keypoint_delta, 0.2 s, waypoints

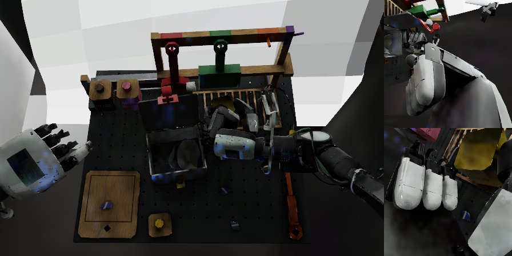R 55 774 416, -19 71 68, 96 0 27, 47, tips 50 115 76, 54 44 81, 28 80 14, 41 79 -2, 54 79 -14. L -232 629 240, 48 87 12, 77 -49 41, 61, tips 37 -118 76, 38 -31 80, 23 -73 15, 37 -72 0, 53 -72 -12. Camera 851, -2 90 43, 100 2 0

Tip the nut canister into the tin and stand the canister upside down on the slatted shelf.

R500501500542500511456501487t500500500i500500500 L500500500504497503495503498t500501500i500499500
